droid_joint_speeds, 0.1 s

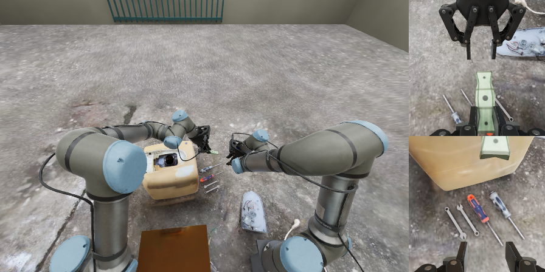R joints -68 -116 -123 -17 112 -60, 519 -215 294, 8 44 -89, 99 -11 4, 46. L joints -109 -121 -97 -44 59 76, 536 -85 377, -7 -54 -84, -99 13 0, 20. Camera -57 -34 1191, 66 -2 -75, 0 -100 3

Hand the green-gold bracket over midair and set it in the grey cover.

[0.10, 0.22, 0.07, -0.18, 0.13, 0.19, 0.47, 0.00, 0.00, 0.00, 0.00, 0.00, 0.00, 1.00]
